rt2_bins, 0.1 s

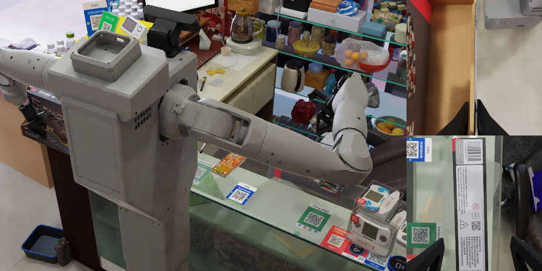R 617 -350 293, 2 38 -92, 100 -3 1, 67. L 260 749 67, 1 -51 -86, -100 2 -3, 9. Base. Head 0 55. Camera -1113 -822 1466, 71 40 -58, 50 -87 0

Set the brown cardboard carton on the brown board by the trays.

0 128 128 128 128 128 128 62 126 129 127 129 129 128 171 128 128 128 128 128
